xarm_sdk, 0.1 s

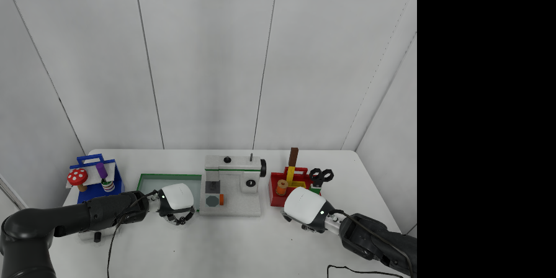R 412 -252 119, 0 0 -100, 59 81 0, 31, tips -60 126 174, -54 180 166, -41 122 106, -59 127 97, -85 124 93. L 470 101 36, 1 0 -100, 46 -89 0, 19, tips -6 132 184, -6 172 179, 5 124 115, 24 130 113, 45 130 116. Camera 9 5 828, 74 1 -67, 0 -100 -1
right.set_servo_cartesian([412.3, -252.1, 119.0, -179.9, 0.0, 143.6])
right.set_gripper_position(275)
right.move_thumb(-59.7, 125.9, 173.7)
right.move_index(-54.1, 180.2, 166.4)
right.move_middle(-40.7, 121.9, 105.7)
right.move_ring(-58.5, 127.2, 97.3)
right.move_little(-85.2, 123.8, 92.7)
left.set_servo_cartesian([470.2, 101.2, 35.7, 180.0, -0.4, 27.4])
left.set_gripper_position(174)
left.move_thumb(-5.9, 131.7, 184.0)
left.move_index(-5.8, 171.7, 179.0)
left.move_middle(4.7, 123.7, 114.7)
left.move_ring(23.5, 129.7, 112.8)
left.move_little(44.6, 130.1, 116.3)

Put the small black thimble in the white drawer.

right.set_servo_cartesian([412.1, -252.1, 119.0, -179.9, 0.0, 143.6])
right.set_gripper_position(316)
right.move_thumb(-59.5, 126.7, 173.5)
right.move_index(-53.9, 179.6, 166.4)
right.move_ring(-58.5, 127.3, 97.2)
right.move_little(-85.2, 123.8, 92.6)
left.set_servo_cartesian([470.6, 103.9, 36.5, 179.9, -0.5, 28.2])
left.set_gripper_position(0)
